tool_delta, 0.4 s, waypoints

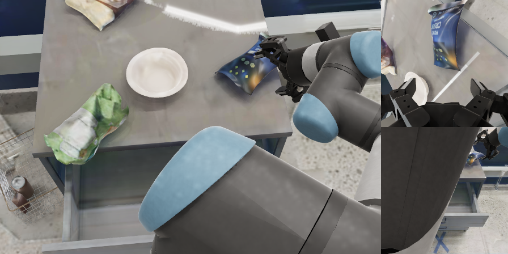R 172 787 599, -42 78 46, 55 62 -56, 85. Camera 929, 0 86 51, 100 0 0

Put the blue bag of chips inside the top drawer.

R576503553516501505500
